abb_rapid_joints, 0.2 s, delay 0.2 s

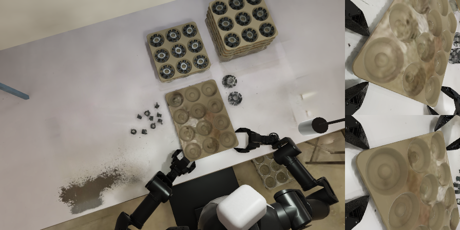R joints 23 -45 -2 -113 -7 18 55, 334 -235 10, 29 65 -70, 91 -41 0, 92. L joints -13 58 -48 -128 40 41 -3, 332 61 18, 34 -62 -71, -87 -49 0, 92. Camera 334 166 1464, 18 -6 -98, -31 -95 0
T_ROB_R: MoveAbsJ [22.7,-45.3,-2.2,-113.0,-6.7,18.0,55.0], vmax, fine, tool0;
T_ROB_R: g_MoveTo 92.4;
T_ROB_L: MoveAbsJ [-12.8,57.8,-48.2,-128.0,40.2,40.8,-2.9], vmax, fine, tool0;
T_ROB_L: g_MoveTo 92.4;

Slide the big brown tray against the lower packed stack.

T_ROB_R: MoveAbsJ [18.1,-45.5,0.0,-111.5,-6.8,19.5,56.2], vmax, fine, tool0;
T_ROB_L: MoveAbsJ [-13.8,55.9,-47.0,-125.9,39.4,42.1,-4.9], vmax, fine, tool0;
